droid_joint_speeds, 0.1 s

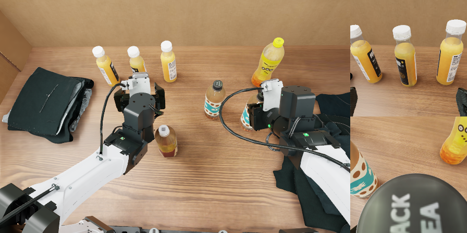R joints 7 78 44 -6 -6 -5, 381 -196 162, 75 17 -64, 22 -97 0, 55. L joints -27 85 41 23 -36 -6, 414 159 209, 94 19 -28, 17 -98 -10, 91. Camera 49 8 752, 44 7 -89, 4 -100 -6

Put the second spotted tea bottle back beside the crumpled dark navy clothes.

[0.00, 0.14, -0.23, 0.34, -0.01, 0.00, 0.52, 0.00, 0.00, 0.00, 0.00, 0.00, 0.00, 0.00]
